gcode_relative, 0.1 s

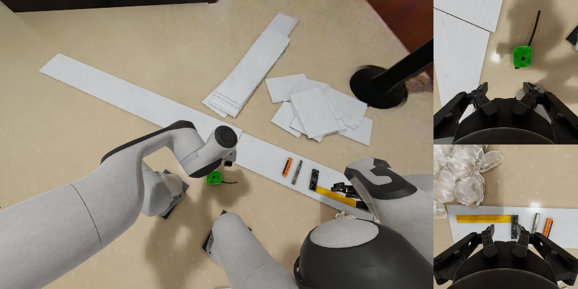R 420 -514 160, 0 -2 -100, -17 99 -2, 55. L 215 83 158, -11 20 -97, -88 -47 0, 85. Camera 113 -41 830, 28 18 -94, 54 -84 0

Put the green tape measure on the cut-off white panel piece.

T1 G91 G1 X0.5 Y0.3 Z-0.2 A0.1 B-0.1 C0.1 S55.3
T2 G91 G1 X-8.3 Y-10.6 Z-12.0 A0.4 B0.1 C1.1 S84.9
